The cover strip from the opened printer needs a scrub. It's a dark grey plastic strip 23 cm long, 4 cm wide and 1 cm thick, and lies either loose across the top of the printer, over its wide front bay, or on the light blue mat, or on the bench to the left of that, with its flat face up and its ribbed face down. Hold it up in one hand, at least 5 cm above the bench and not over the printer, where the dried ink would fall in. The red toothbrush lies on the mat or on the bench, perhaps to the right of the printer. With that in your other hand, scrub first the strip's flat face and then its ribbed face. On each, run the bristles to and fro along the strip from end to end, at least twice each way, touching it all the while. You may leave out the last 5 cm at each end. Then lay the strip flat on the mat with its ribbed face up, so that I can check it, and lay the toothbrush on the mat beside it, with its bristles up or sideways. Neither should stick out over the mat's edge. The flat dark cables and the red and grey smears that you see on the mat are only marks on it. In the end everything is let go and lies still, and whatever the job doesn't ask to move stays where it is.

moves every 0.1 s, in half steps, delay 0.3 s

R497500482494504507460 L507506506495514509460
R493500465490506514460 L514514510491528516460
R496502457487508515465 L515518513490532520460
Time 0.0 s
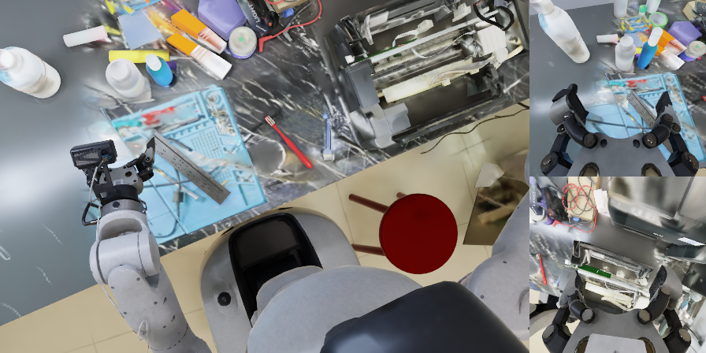C596 R604698349465584541575499566121e649669252 L447721268483556581598500521121e481718148

R496504455487508515484e536482469 L513518512490532520478
R496502455485508515494e536476469 L515516515492532521490
R503502455486508513500 L513514514491532523500
R498498456485508515500 L515516513490532520500
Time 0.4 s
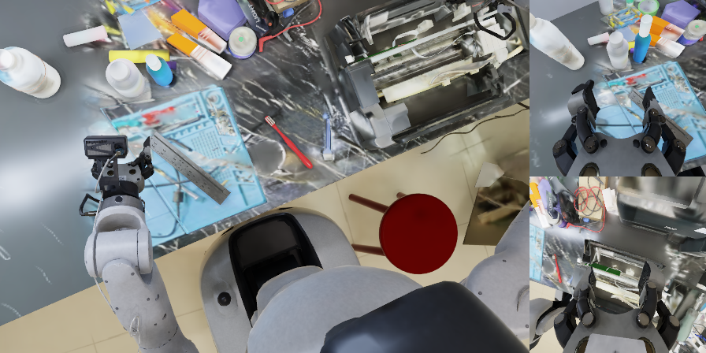C596 R602698342458583537577512563078e652669249 L450724269492559580599512502075e475717148

R498502456483508514500 L513514514490532520500
R498502456484508512500 L513516514490532520500
R496500455484508512500 L513514512490532520500
R496500455482508513500 L515514513490532520500
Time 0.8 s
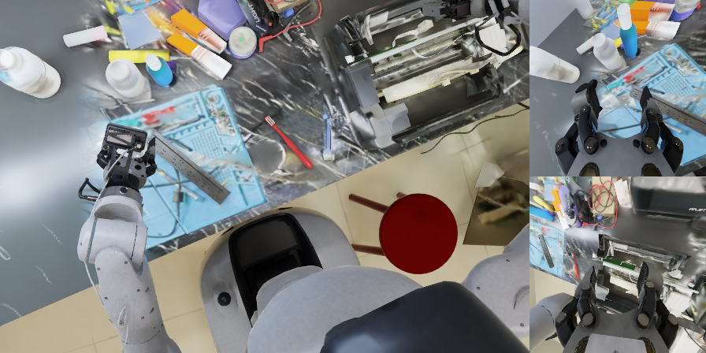C596 R600697333450581530578527556075e658665243 L454727272501564577594525478069e466715150

R496500457482508513500 L513514514490532522500
R494500455482508512500e522472473 L515516513488532521500
R495500453482508512500e520470473 L515516513488532521500e443466531
R497498453480510513500 L517516513490532522500e439460532
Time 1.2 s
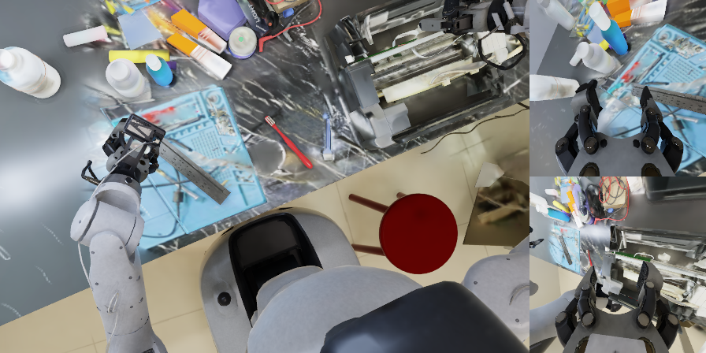C596 R598697324443579523577542547075e662663239 L457730274509570571582536455069e457711154

R495498453477510514500 L515516513488532526500
R492502450475508514500 L521518512488530526500
R490502449473508513500 L521516512488528526500e461464541
R487504451471508515500 L524518509488528526500e459458540
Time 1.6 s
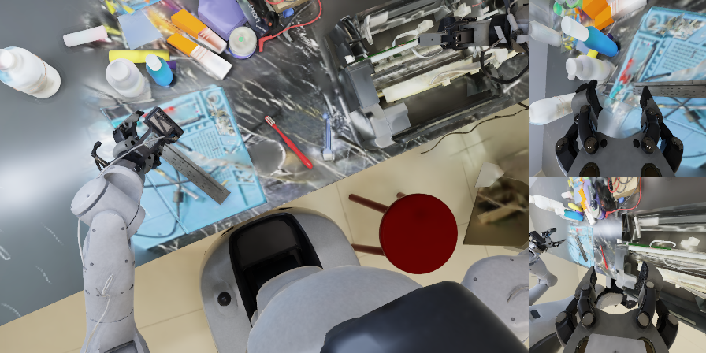C596 R596696314435574515574558534075e666658233 L461735276513578561560543432069e447705162

R485504452468506516500 L521518508490528528500
R482508453466504517500 L525520507492528527500
R480508455466504517500 L527520506493526525500e484472535
R481508457466506517500 L527520501493524523500e478466533
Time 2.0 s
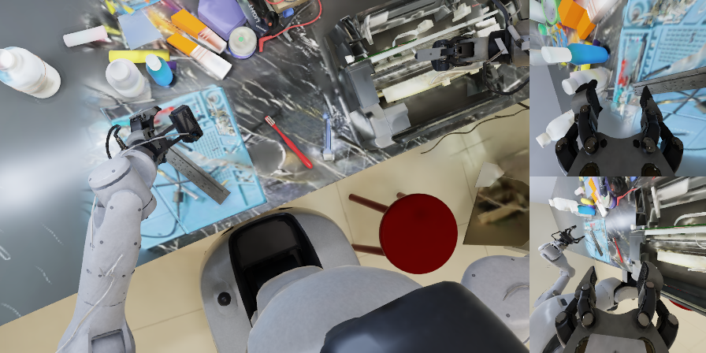C596 R593695305428569505569570519075e668655230 L465738278510584553540545420069e441700169

R482508455465504519500 L519518499493524525500
R482508453465504519500 L518518495493524523500
R482510453465506519500 L521518493496524520500e487474523
R483508451466508517500 L519518491496524520500e479466521
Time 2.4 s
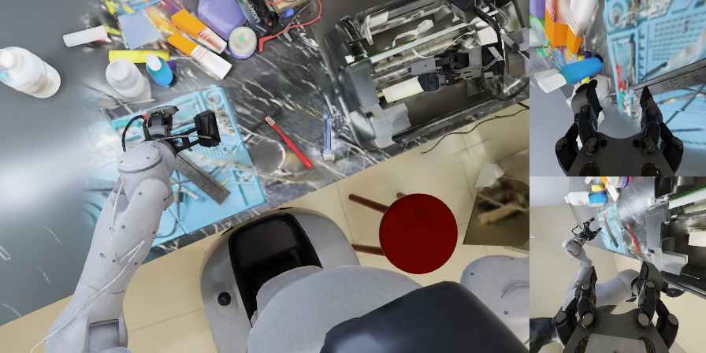C596 R588696296419558492558582498075e668654229 L470742278504588547516546413069e439695175

R484508447466506517500 L514514487496524522500
R484506446465506519500 L515512484494524519500
R484508446465508519500 L516512482493524517500e477454522
R487508444466510517500 L508510479494524515500e472446523
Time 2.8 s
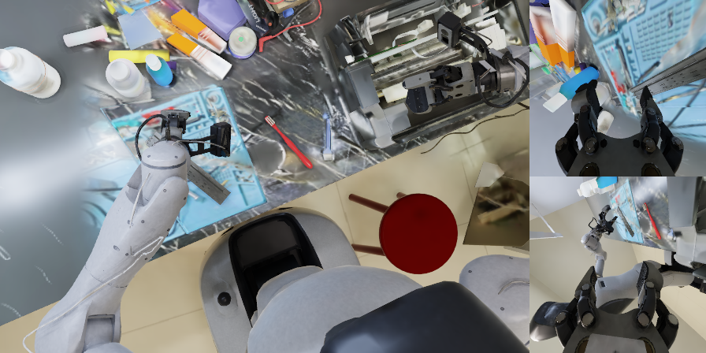C596 R583696285410540483543586473075e669652226 L474746276497590543492543410069e436690180

R487506444466510517500 L506508479494524515500
R485506444466510517500 L503508476494524515500
R483504443466510517500 L506506473492524512500
R484504441466510517500 L498504470490522512500e481436524
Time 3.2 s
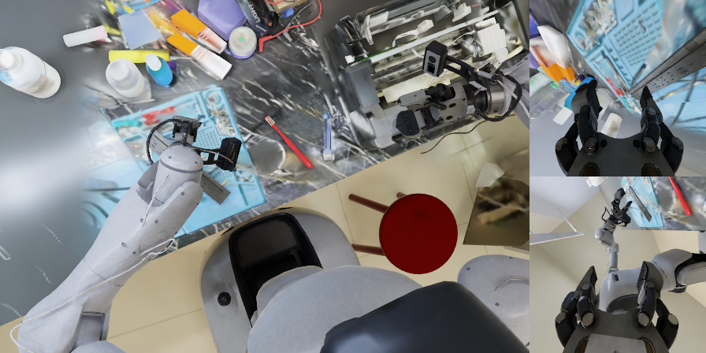C596 R580696277404523482529583453075e670648224 L477749272496592540475538411069e433683184

R486504442466510517500 L497502468490522514500
R485504444466510517500 L494502469488522513500
R485502450468510516500 L498506470487520511500e494438529
R489502466478508510500 L495502482491512508500
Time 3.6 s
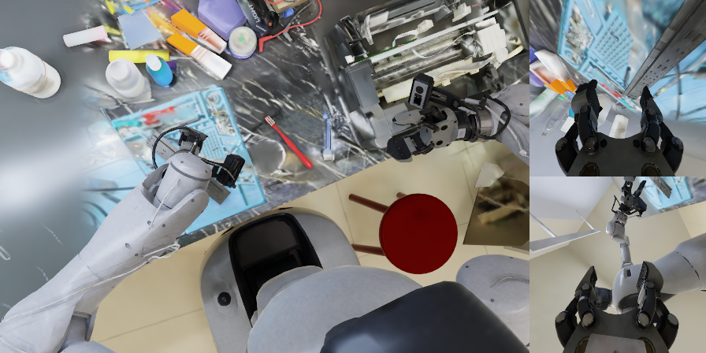C596 R577695266401506486514573433075e671645222 L478750266494594535458529414069e430673188

R491502473483508510500 L496500484490510505500
R490500476483508510500 L499502483488510507500e506454529
R491502474483506510500 L495502488490510507500
R493500479485504508500 L496500491492508506500
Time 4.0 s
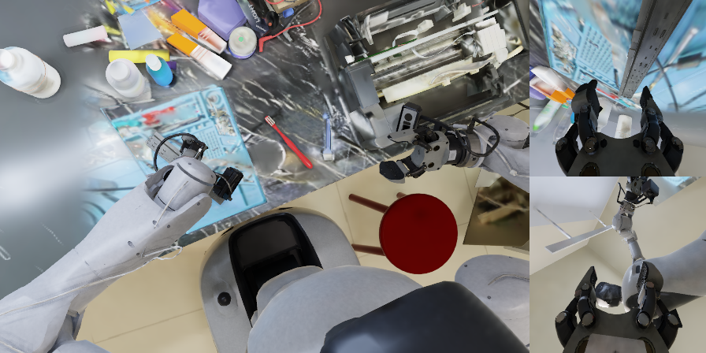C596 R574695258400494493502560420075e671643221 L477752261492596528447519418069e429664192

R496500486491502504500 L495500494494504505500
R495500490490502505500 L499500496494506505500
R495502490488506507500 L498500493490506505500e516458530
R493502488485506508500 L498500493488508507500e523452536
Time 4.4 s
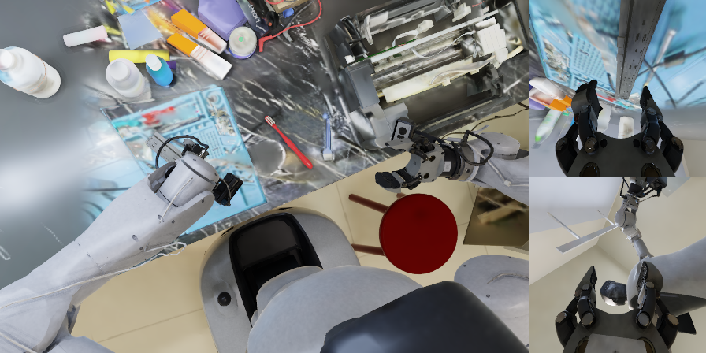C596 R573695254401487498496551414075e671643221 L477752258490597521441511420069e430657197

R491502487485504508500 L494498498490508507500
R493500488487504509500 L495498496490506507500
R496500491493502504500 L497500497494504505500e515474519
R497502495
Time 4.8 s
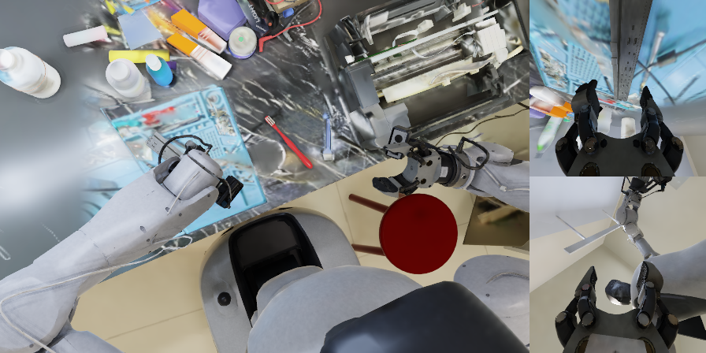C596 R572696253401483502490544411075e671644222 L477752256487598515437504422069e433651202

hold
hold
hold
L500512500
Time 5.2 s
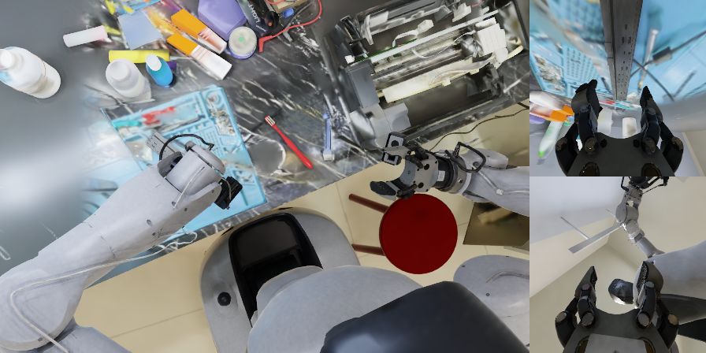C596 R571696251402481505488539409075e671645222 L476753256485598512436499424069e436647205

L498524499
L497530497
L497526495e521480521
L499516498e524466524
L492508500
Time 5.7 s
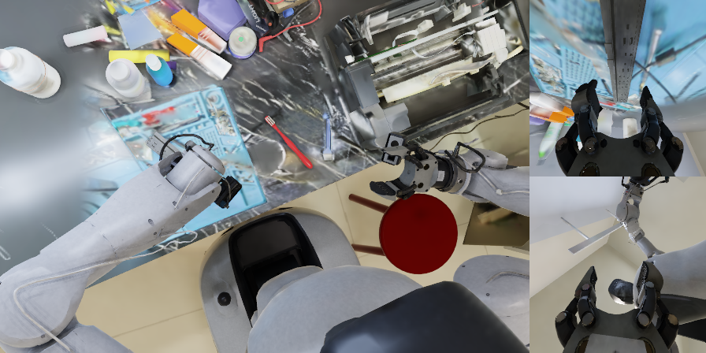C596 R571696251402481505488539409075e671645222 L476756256485598512435500424069e437647206

L495510503
L498514499e520482518
L499516498e525478522
L494512500
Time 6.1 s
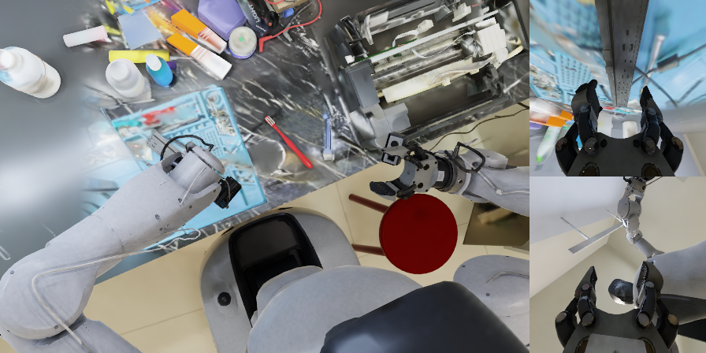C596 R571696251402481504488539409075e671645222 L476758256485598512435500424069e440644209

L496508501
L499504498
L499504498e510488507
L499504498e510488507
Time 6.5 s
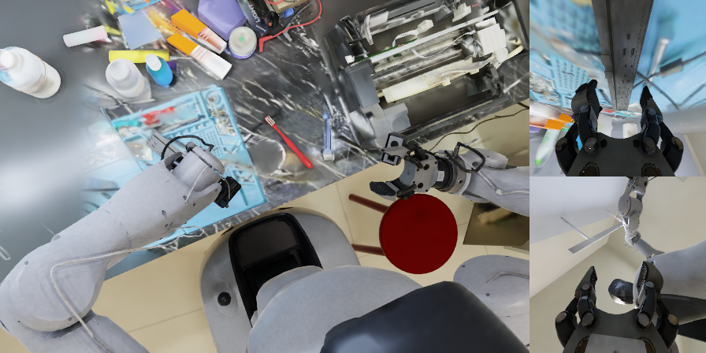C596 R571696251402481504488539409075e671645222 L476761256485598512435500424069e443642212

hold
hold
hold
hold
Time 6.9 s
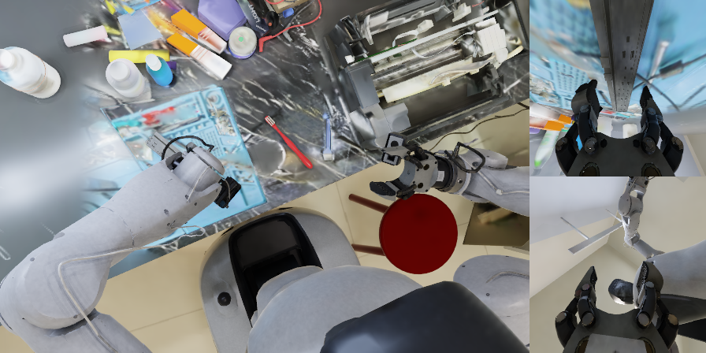C596 R571696251402481504488539409075e671645222 L476761256485598512435500424069e444641212

hold
hold
hold
hold
L500498500500498500460
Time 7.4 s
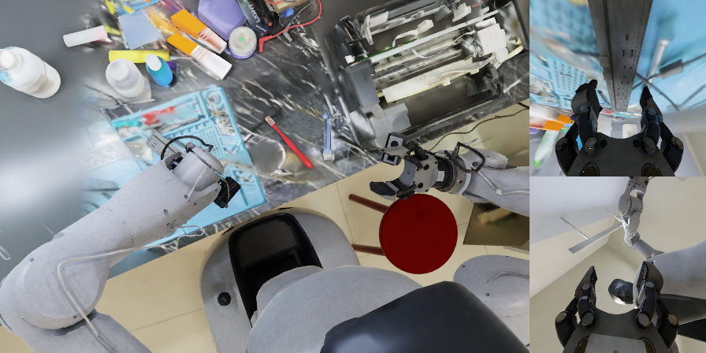C596 R571696251402481504488539409075e671645222 L476761256485598512435499424069e444641212

L500498500500498500460
L499500502500500500460
L500500500500500500462
L500500500500500500462
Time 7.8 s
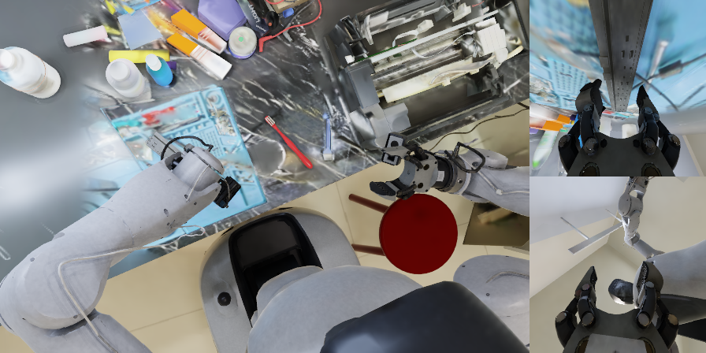C596 R571696251402481504488539409075e671645222 L476761256485598512436499423039e444641212

L501500498500500500462
L502486499
L501472498
L499446504
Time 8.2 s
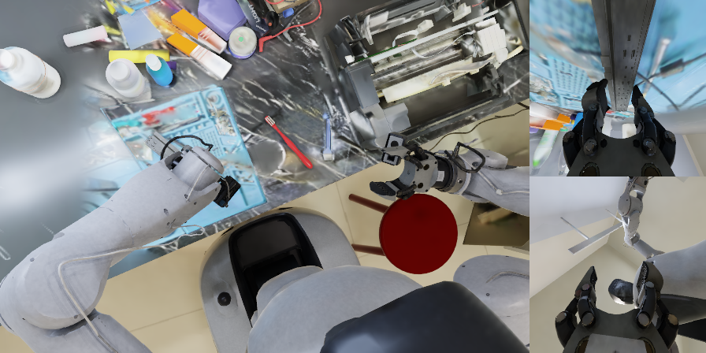C596 R571696251402481504488539409075e671645222 L476761256485598512436500423039e444640212

L499430504e507432490
L500436506e516430494
R500498500 L521448506503494490490
R501496498 L544454504504488478490
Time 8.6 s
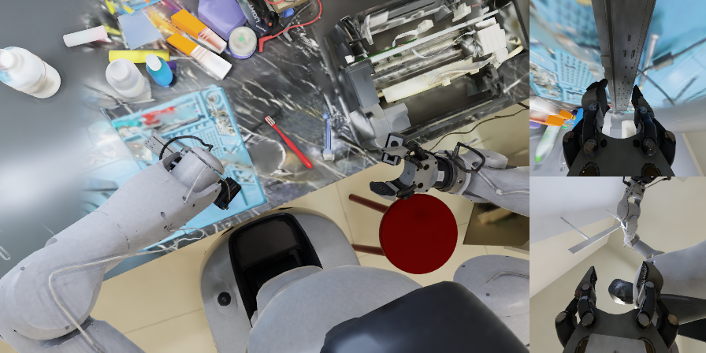C596 R571696251402481504488539409075e671645222 L476752255486598511436499423039e443635211

L559456506505488474490
L562458508503488476490
L566462509501490475490e504478495
L566462511503490476490e506480495
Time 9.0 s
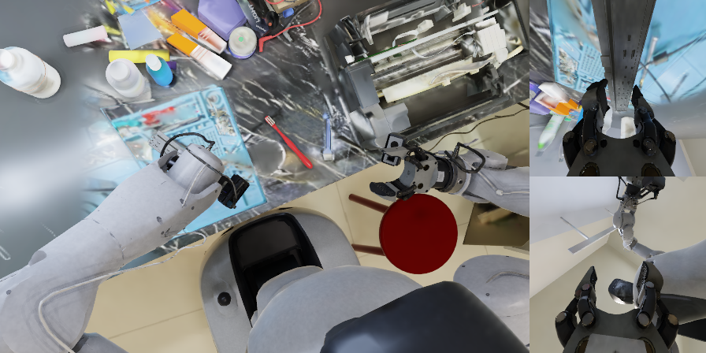C596 R571695251402481504488539409075e671645222 L482744256494599512441506420039e444627209

L562464509504492478490
R501500502 L564464508502492478490
L564464508502490478490
L566462509503490476490
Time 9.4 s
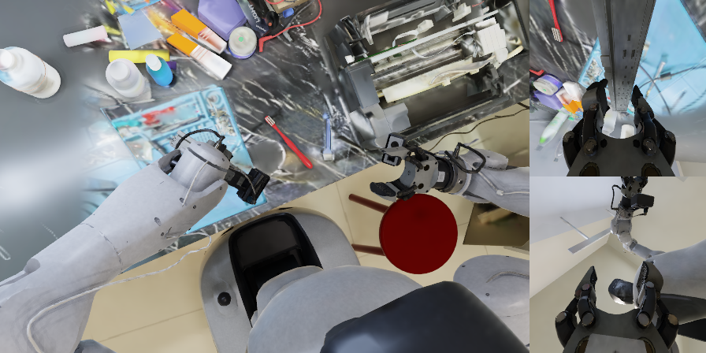C596 R571695251402481504488539409075e671645222 L497736257512598514450518415039e443624207

L565464506503490476490
L564464508503490476490
L565466506502492478490
L565466506502492478490
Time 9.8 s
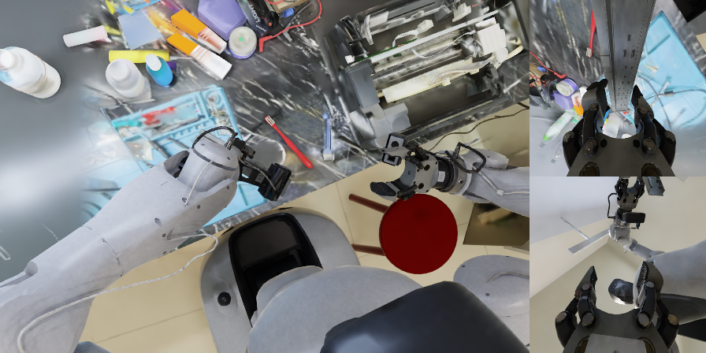C596 R571695251402481504488539409075e671645222 L509730259525596516459526413039e443623206

L567466505500490477490e491522502
L568466503500490477490e491526504
L567464505503490476490
L565466504503492476490
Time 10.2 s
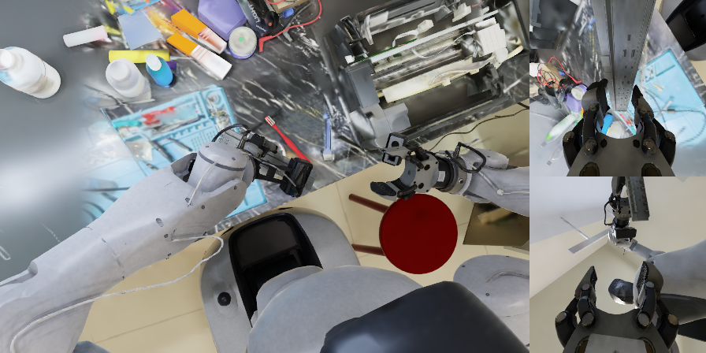C596 R571696251402481504488539409075e671645222 L522723260538590520469533411039e442624206

R498500499 L565466504500492477490
R498502499 L563468504500492479490
L541480501500496485490
R481498501 L517494499e497516503
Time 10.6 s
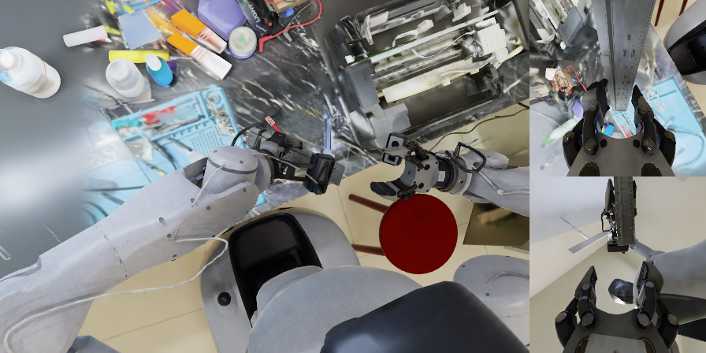C596 R571695251402481504488539409075e671645222 L537715262552582525483538409039e442628208

R466494503 L504500499
R460488501
R469490499
R475492499
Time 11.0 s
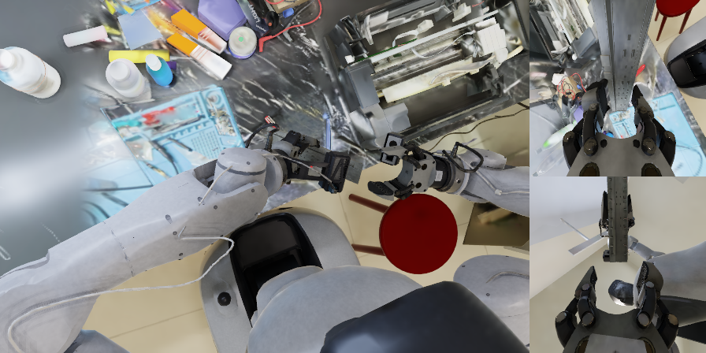C596 R569696252402482505488539409075e671646222 L542712262557578525487539409039e442630209

R479494500
R482494499
R486494498
R485496500
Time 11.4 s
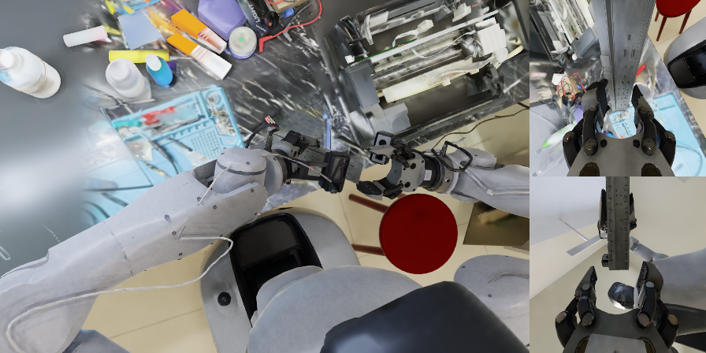C596 R563694252402481505488539409075e670648223 L542712262557578526487539409039e442631209

R485496500
R485496500
R492496500
R496498499
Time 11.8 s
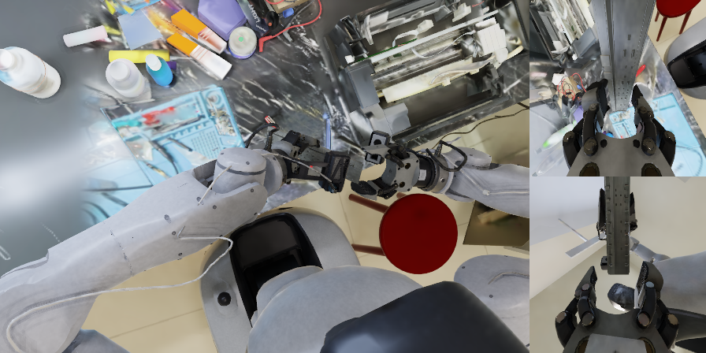C596 R560694252402481505488539409075e670649224 L542712262557578526487539409039e442631209

hold
hold
hold
R499498498499502502500
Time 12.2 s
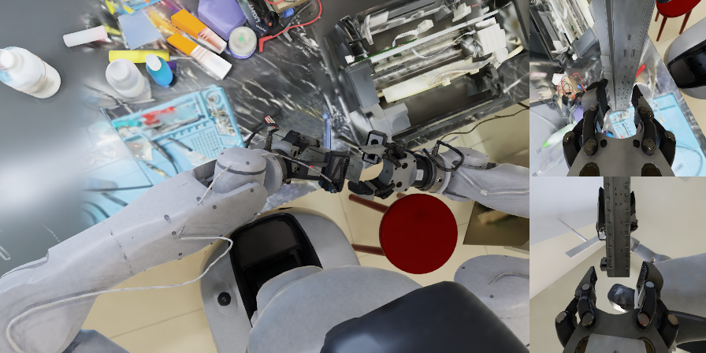C596 R559693252402481504488539409075e670650224 L542712262557578526487539409039e442631209

R499498496499504504500
R500500494498502501460
R501500496498500501460
R500500500498500499460
R500502500500502500460
R502502501500502500460
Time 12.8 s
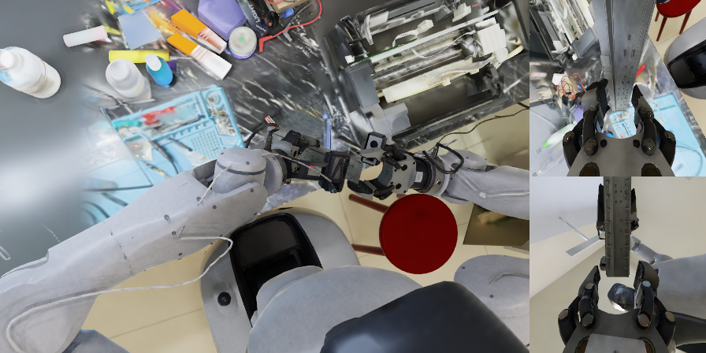C596 R558693251402479506486539409043e670650224 L542712262557578526487539409039e442631209

R502502501500500500460
R502502501500500500460
hold
hold
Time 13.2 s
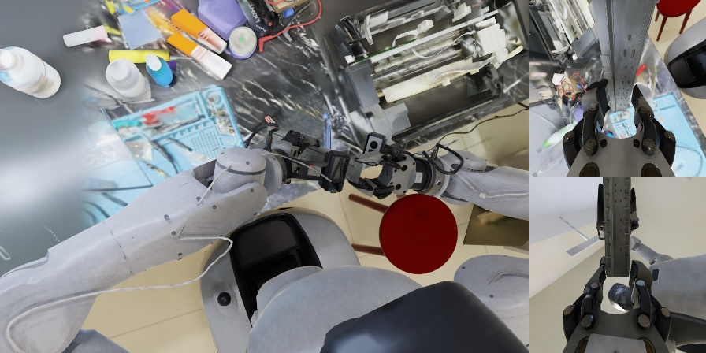C596 R558693251402479506486539409043e670650224 L542712262557578526487539409039e442631209

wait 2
L500500500502500501536
L500500500502500501536
L501500498499500502532
L498500499499500502512
hold
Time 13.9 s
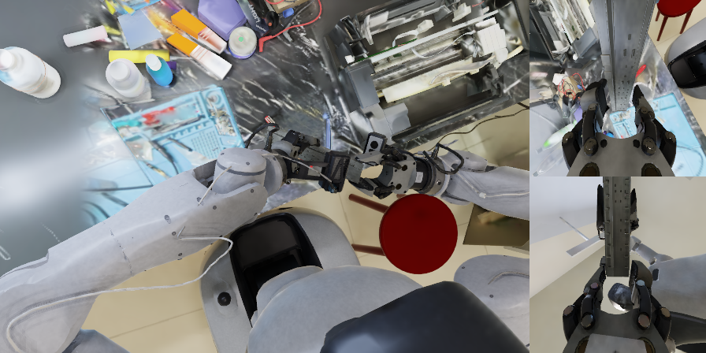C596 R559693251402479506486539409043e670651224 L542712262557578526487540409062e442631209

hold
hold
hold
L489482495
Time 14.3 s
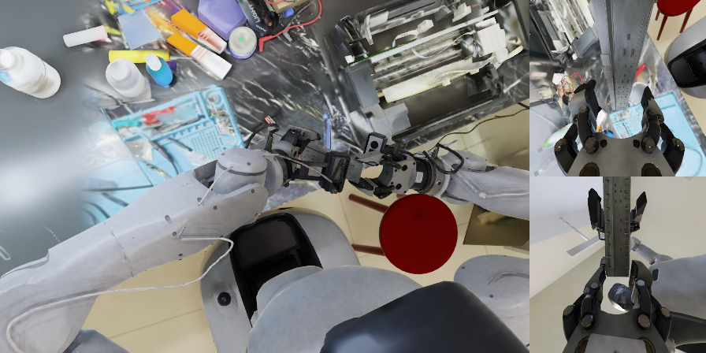C596 R559693251402479506486539409043e670651224 L542712262556578526487539409073e441630208

L476466489
L465450486
L461444483
R491502524502496501490 L472474488500504506467
R482506549505492504490 L486508492500508515467e503496503
R485498566509494498490 L486536490500510523478
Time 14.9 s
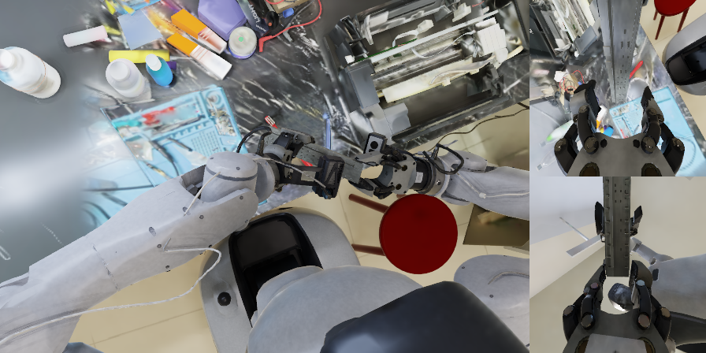C596 R559693251402479506486539409043e670652225 L536704259556579525487539409073e439627204

R491490566510494493490 L487544486499512525494
R502484559509494490490 L493556490499516525500
R505482549507494490490 L500562500499518525500
R507482540503494490490 L509568505499516525500
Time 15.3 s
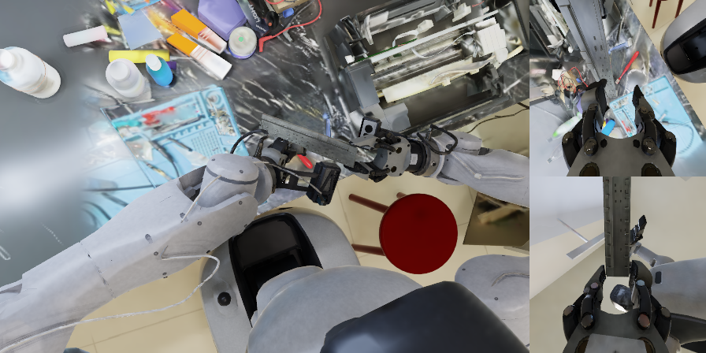C596 R556693262402482501492542410043e669656227 L532709256546586522475536410041e440625204

R507482533500492492490 L516568509500516523500e548534551
R513486527500496494490 L520566510500518521500e551540548
R518486524499502496490 L528562512501518519500
R525488515499504498490 L528562512501516519500
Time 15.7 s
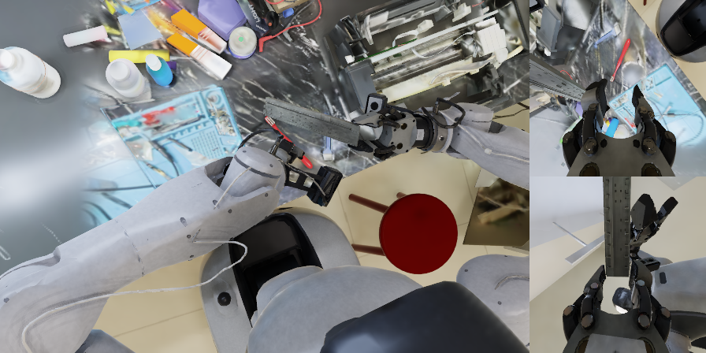C596 R557690270401489495500543410043e669656227 L532722258532593517458530414041e449627213

R528488512498506499490 L528562512503516520500
R529490508498508501490 L530562511505514520500
R527494506497508503490 L533562509505514520500
R518500501 L520538504501508511500
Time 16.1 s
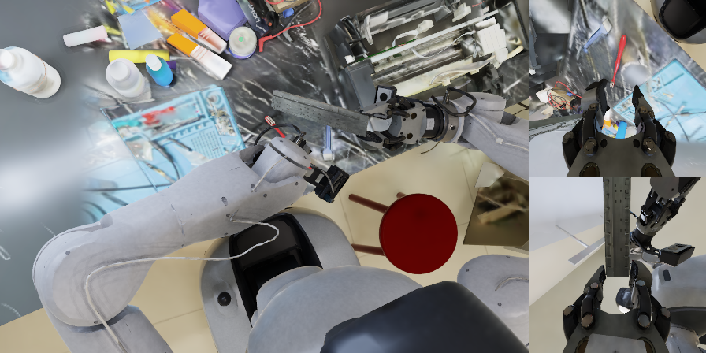C596 R561687273401490497498542409043e669653226 L537734261521596516444525421041e461633221

R514502502497504503490 L516532503501508511500
R515502504496506505490 L515536506502508513500
R515504504497506503490 L520538502502510513500
R512504501 L512524503500506508500
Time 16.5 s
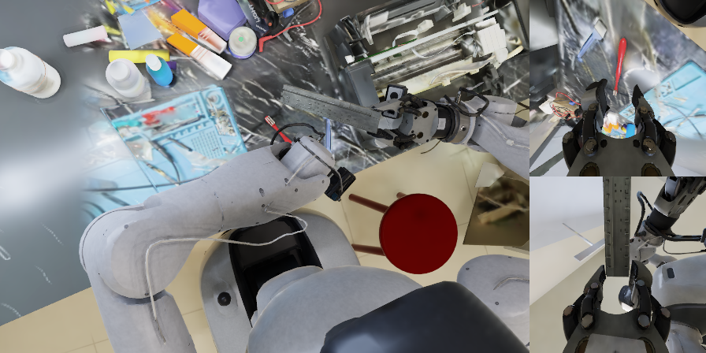C596 R565686274401487501494541409043e670650224 L542742262513598517437521425041e471638226

R510504503499502504490 L508520502498504508500
R508504502 L507520504500504508500
R507504504499502504490 L508520500500506508500
R505502504498502506490 L506518500498506508500
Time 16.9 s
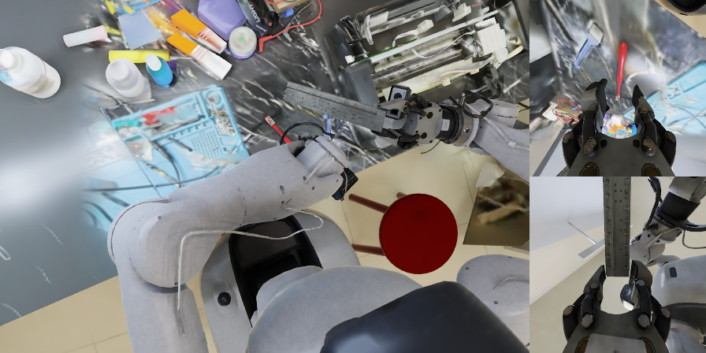C596 R567686275401485504490540409043e670650224 L544747263507598517432517429041e479641228

R506504502 L506516500498504506500
R504506501497502503490 L506514502498504506500
R506504502 L504514501498504506500
R504504501499502504490 L506514502498502506500
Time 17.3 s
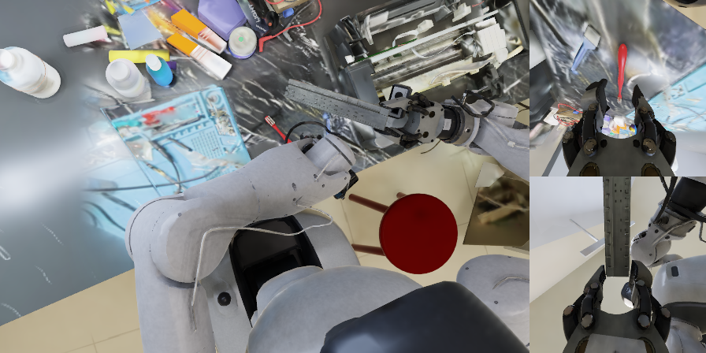C596 R568686275402481505488539409043e670650224 L545751264502599516428512431041e484643228

R504502501 L505510497
R502504501 L503504497
hold
hold
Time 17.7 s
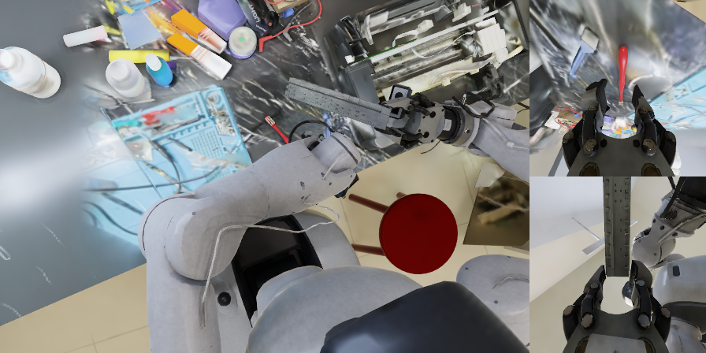C596 R569686276402479507486539409043e670651225 L546753264498599516427509433041e487645229

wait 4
L500516500
L501528498500502500500
L501530498
L501522498
L500512500
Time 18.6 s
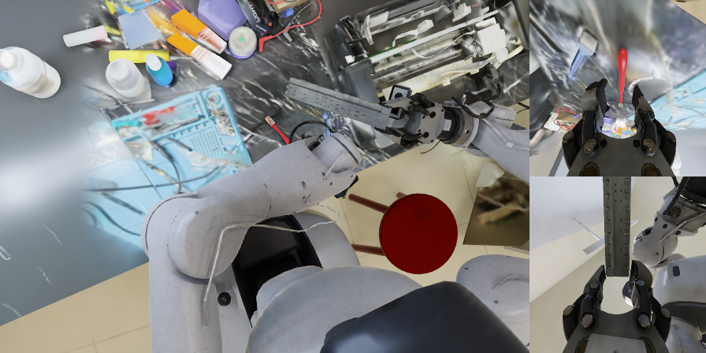C596 R569687276402479507485539409043e670651225 L546755264498599515426509433041e488646229

L502510501
L504512501
L502514501
L502514501
